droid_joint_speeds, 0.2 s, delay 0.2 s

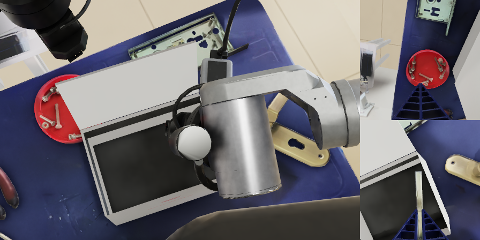R joints -72 -37 78 -112 -49 79 16, 332 -30 119, 32 6 -95, -16 -98 -12, 8. L joints -72 40 -49 -65 70 88 113, 483 163 178, 5 -9 -99, -86 -50 0, 0. Camera 131 30 905, 28 -3 -96, -12 -99 0

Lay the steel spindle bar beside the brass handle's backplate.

[-0.02, -0.42, 0.13, -0.21, -0.11, -0.34, -0.78, 1.00, 0.00, 0.00, 0.00, 0.00, 0.00, 0.00, 0.00, 1.00]
